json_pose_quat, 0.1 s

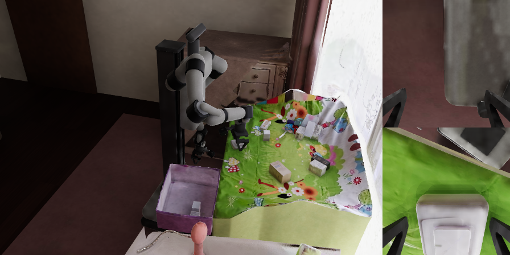R 324 -98 17, -1 -1 -100, -53 85 -1, 89. L -22 226 -436, -12 4 -99, -2 -100 -4, 89. Base. Camera 671 -1619 1175, -31 77 -56, 93 37 0
{"right": {"position": [0.324, -0.098, 0.017], "rotation": [0.005, 0.276, -0.961, 0.005], "gripper": 0.089}, "left": {"position": [-0.022, 0.226, -0.436], "rotation": [0.021, -0.998, 0.007, 0.059], "gripper": 0.089}, "base": [0.000, 0.000, 0.000]}

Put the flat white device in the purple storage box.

{"right": {"position": [0.323, -0.097, 0.013], "rotation": [0.006, 0.276, -0.961, 0.005], "gripper": 0.064}, "left": {"rotation": [0.021, -0.998, 0.007, 0.058]}}
